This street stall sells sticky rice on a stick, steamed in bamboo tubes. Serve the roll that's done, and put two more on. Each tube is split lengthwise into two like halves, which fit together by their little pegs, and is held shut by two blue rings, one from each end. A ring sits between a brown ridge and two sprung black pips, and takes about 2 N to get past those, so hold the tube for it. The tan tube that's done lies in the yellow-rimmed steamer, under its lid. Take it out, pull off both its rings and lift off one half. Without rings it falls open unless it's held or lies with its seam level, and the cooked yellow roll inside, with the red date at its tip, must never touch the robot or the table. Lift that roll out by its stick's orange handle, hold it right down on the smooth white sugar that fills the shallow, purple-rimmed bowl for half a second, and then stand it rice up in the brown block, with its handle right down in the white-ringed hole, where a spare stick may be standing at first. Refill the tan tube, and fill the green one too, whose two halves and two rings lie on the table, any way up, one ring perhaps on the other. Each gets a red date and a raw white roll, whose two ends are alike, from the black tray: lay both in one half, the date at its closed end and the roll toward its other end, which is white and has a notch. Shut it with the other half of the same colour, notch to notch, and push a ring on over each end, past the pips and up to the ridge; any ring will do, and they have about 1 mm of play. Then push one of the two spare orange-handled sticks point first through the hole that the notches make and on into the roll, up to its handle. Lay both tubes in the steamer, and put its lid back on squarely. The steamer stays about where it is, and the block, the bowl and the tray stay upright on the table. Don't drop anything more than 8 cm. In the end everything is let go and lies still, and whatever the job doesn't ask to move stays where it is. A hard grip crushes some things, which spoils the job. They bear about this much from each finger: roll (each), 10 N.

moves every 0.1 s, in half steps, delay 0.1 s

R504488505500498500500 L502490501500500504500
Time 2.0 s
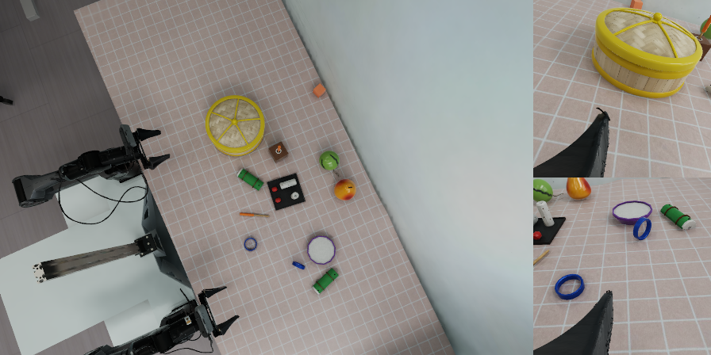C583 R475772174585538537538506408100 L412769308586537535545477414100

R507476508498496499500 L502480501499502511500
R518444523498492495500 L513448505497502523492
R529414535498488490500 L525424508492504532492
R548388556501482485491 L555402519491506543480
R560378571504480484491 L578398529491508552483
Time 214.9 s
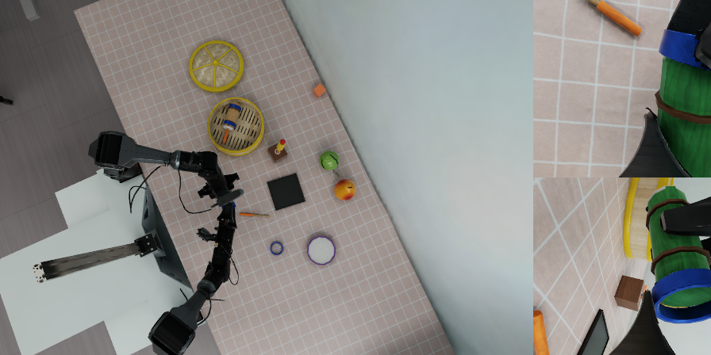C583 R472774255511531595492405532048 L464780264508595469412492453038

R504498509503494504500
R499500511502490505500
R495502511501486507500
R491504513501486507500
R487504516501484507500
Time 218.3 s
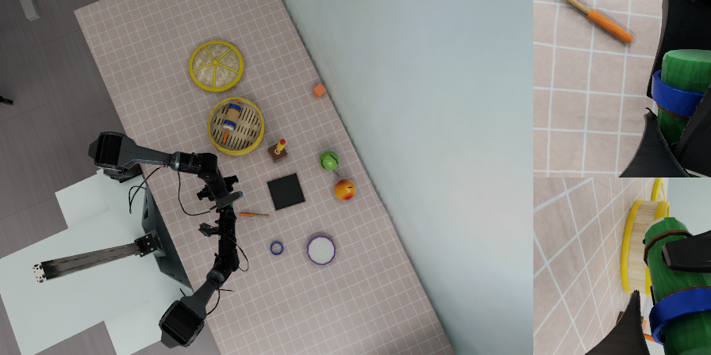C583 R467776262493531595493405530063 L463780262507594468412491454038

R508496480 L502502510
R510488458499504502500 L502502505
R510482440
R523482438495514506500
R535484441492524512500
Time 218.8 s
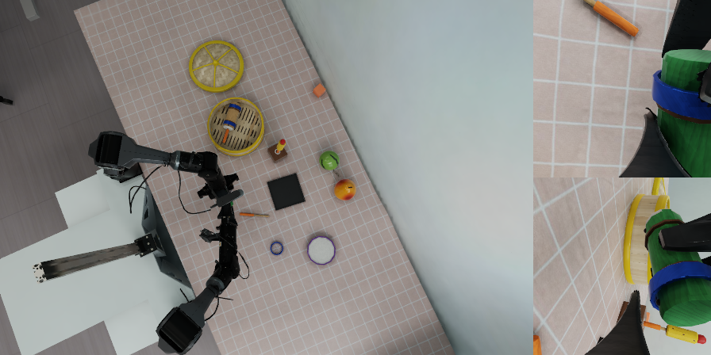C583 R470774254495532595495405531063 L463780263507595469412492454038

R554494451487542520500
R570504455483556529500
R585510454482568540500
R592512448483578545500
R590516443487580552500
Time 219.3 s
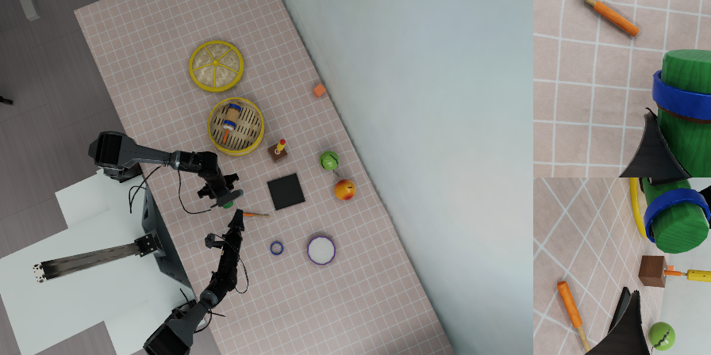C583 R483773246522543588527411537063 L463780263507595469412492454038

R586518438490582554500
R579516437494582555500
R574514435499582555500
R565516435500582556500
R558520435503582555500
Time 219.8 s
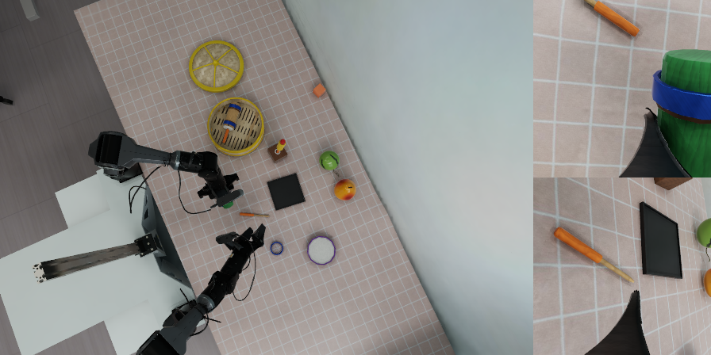C583 R498778233546561565573432512063 L463780263507595469412492454038

R551520436505582556500
R543520439507580557500
R535524441507580557500
R527530442506578559500
R521534446506578559500
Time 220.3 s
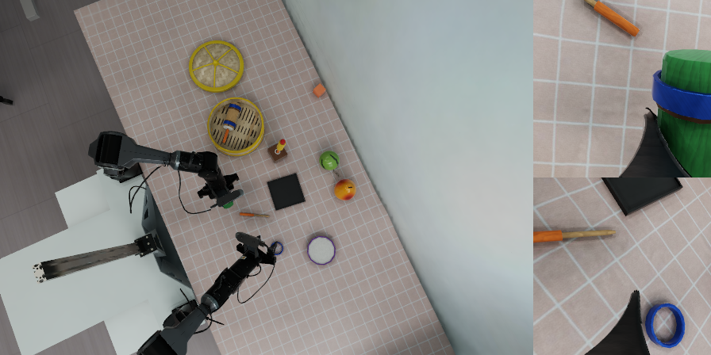C583 R506782221549577540586465463063 L463780263507595469412492454038

R515534449507578560500
R509532455507574556500
R505530460507566553500
R501522471505548539500
R498516481503534529500
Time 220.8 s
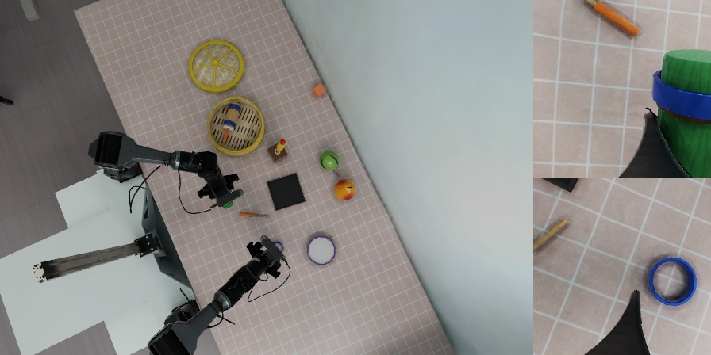C583 R509787214536590525567493426063 L463780263507595469412492454038

R497510489501518516500
R497506492500508509500
R498504495499504506500
R500502496
R500502496
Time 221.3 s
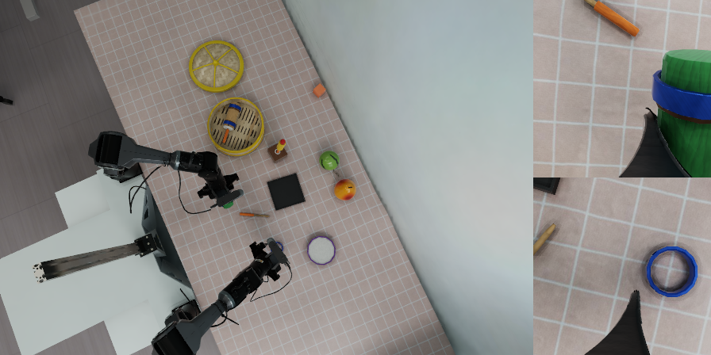C583 R508789212531592522559500419063 L463780263507595469412492454038

R500502496
R500502496
hold
hold
hold
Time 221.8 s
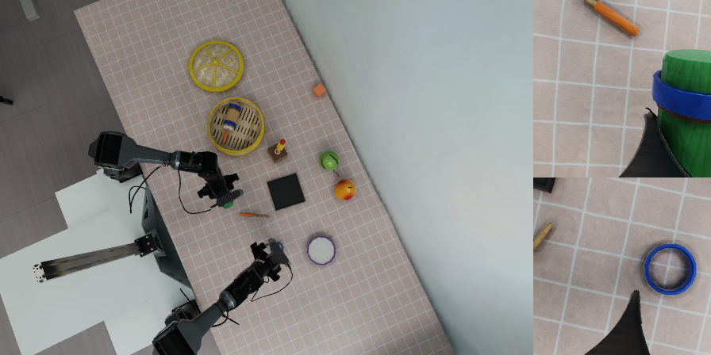C583 R508789212530593522558500419063 L463780263507595469412492454038

hold
R506508505 L502498501498496499500
R513518509501500498500 L504498500497490501500
R524536515 L504498500492474507500
R533548519500498496500 L505498498487458511500
R533546519501498494500 L508496497479442519500
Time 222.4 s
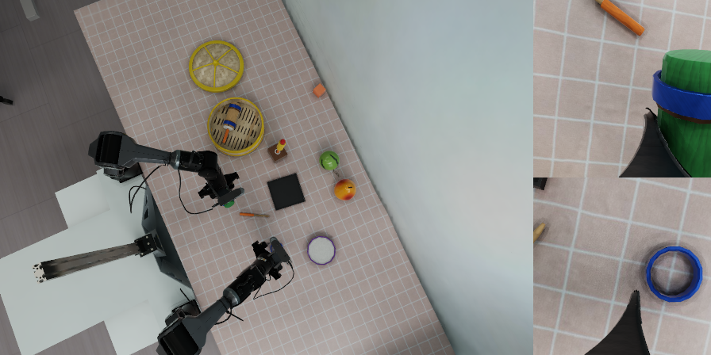C583 R510793213528594520558500419063 L464780264509594468416490447038

R527542518503498495500 L508496497476430521500
R520526513503500495500 L508494497473424527500
R515514510503500495500 L508496497471420530500
R512504508503500495500 L508496497469420534500
R510498507 L508498497468418535500
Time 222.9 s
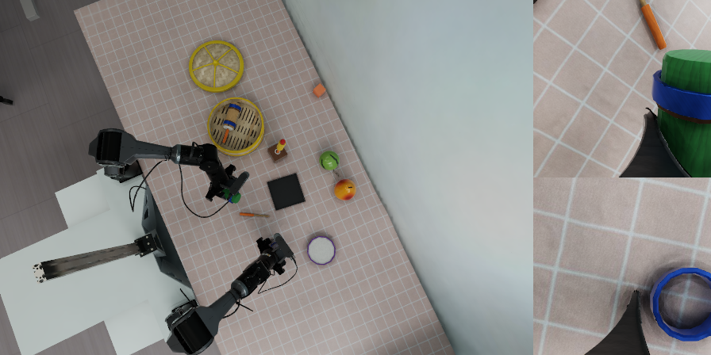C583 R513801215528594521559500419063 L468778265514590458458467415038

R509496505 L508498497467420537500
R507496504 L508500497467420537500
R507496504503500495494 L508500497466422539500
R507496504502500496494 L509500500466422541500
R505498503502500496488 L509500500466424541500
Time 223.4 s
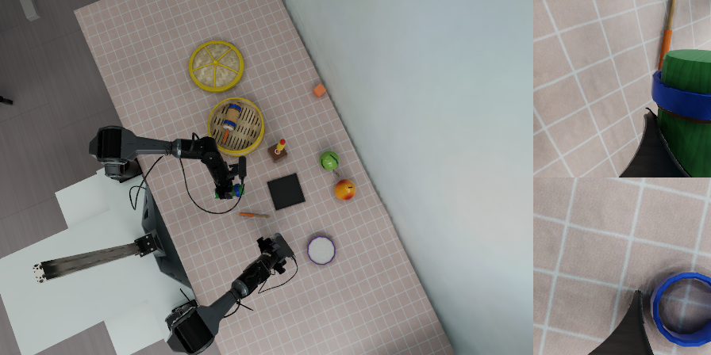C583 R514801215530593521559500419058 L471776265519584449517446418038

R502498501501500498488 L509500500465424543500
R502498501501500498488 L509500500466432539500
R500500500498500499488 L507500499467438537500
R498500499498500499494 L505502498475454527500
R498500499500498500494 L501504498483468520500
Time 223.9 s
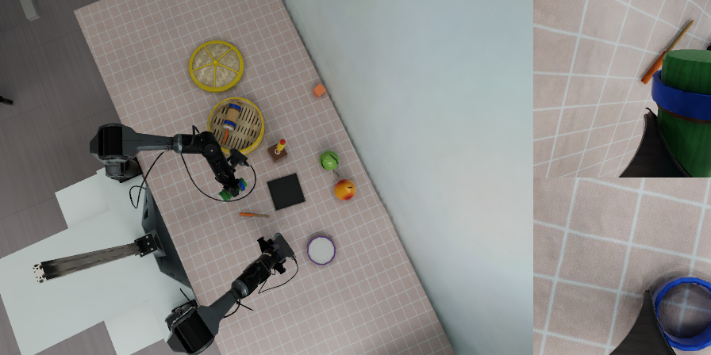C583 R515801215531593521558499419048 L474774267526578443563441448038

R496494500499498502494 L497508496489484512500
R496488500499498502504 L496508495494492508500
R493464501 L494508495495496506500
R491442504499498502500 L493508496495498504500
R488416510498488495500 L493508496495498504500
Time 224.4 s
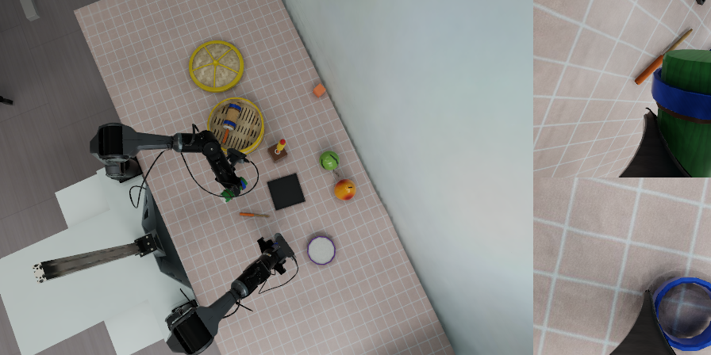C583 R514798215530593521559499419048 L475774267526577442568442455038

R485402512497478487500 L495508497
R469400520494460477500 L496504498
R460402525490448470500
R450406531485434463500
R442414531480426460500
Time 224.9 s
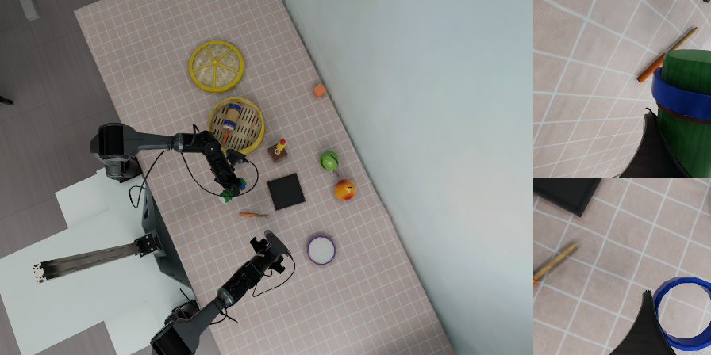C583 R510777220539588528577486437048 L474775266526576441569443456038

R437422531475422456500
R437426531472420454500
R437434531470422453500
R437438531468422452500
R437448531468422452500
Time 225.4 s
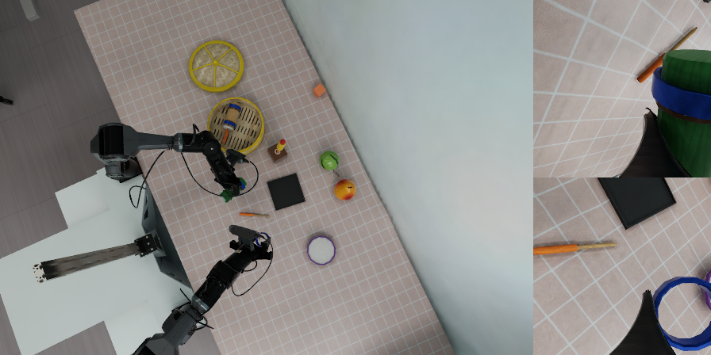C583 R500763228546580538588456485048 L474775266526576441569443456038

R437454531467422451500
R437462531465424450500
R436468528463426450500
R436476528463428450500
R437482526461428449500
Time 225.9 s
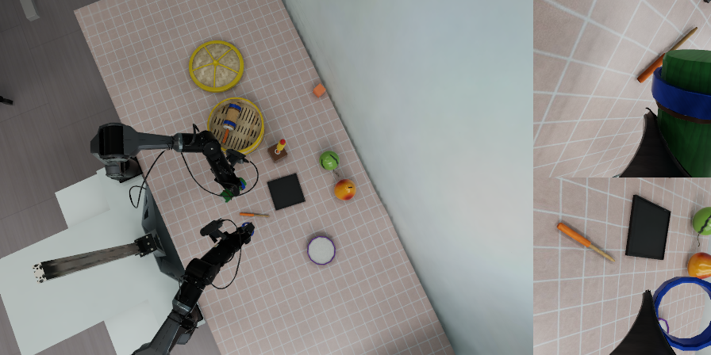C583 R486753238548572549556431546048 L474775266526576441569443456038

R437492526460428450500
R440500525459430449500
R441510524457430449500
R441516524457432449500
R441528524455432448500
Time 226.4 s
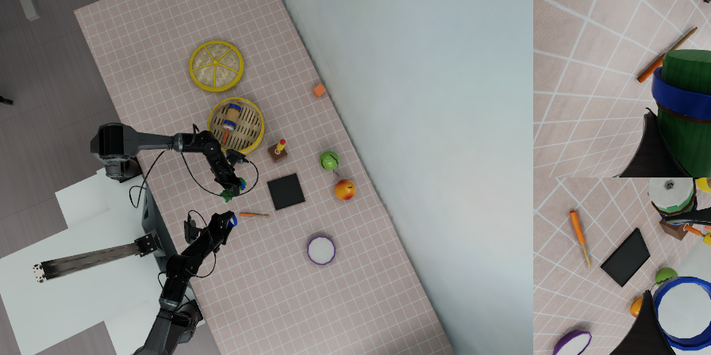C583 R472752245546569556498438579048 L474775266526576441569443456038

R441538524452432448500
R444550521451434450500
R447558520451436450500
R459560519457448457500
R469556520462456465500
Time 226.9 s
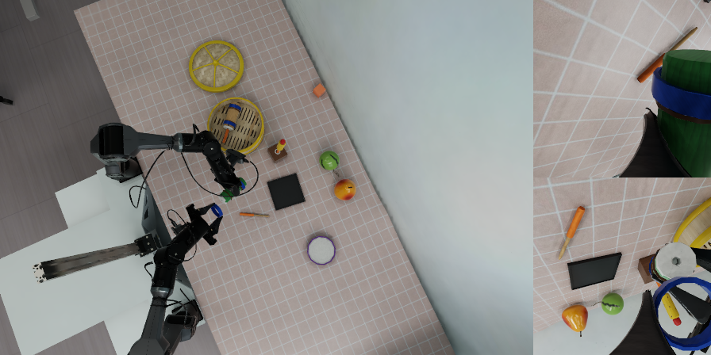C583 R460761252542571556444472578048 L474775266526576441569443456038

R494544520473474477500
R514530521483486485500
R519514519493494492500
R519504516
R512500511
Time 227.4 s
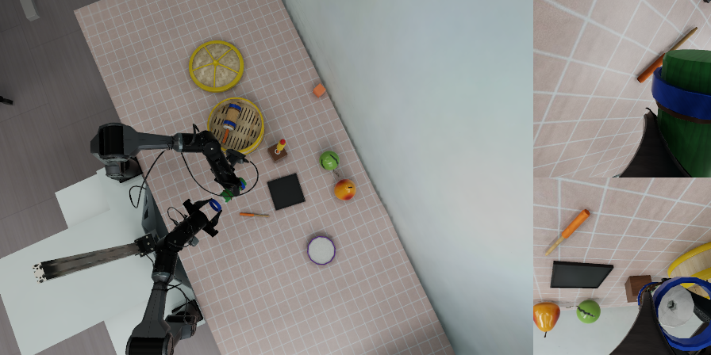C583 R459768255542574552433487573048 L474775266526576441569443456038

R508498506
R504498505
R505498503
R505498503
R504498502
R504498502
hold
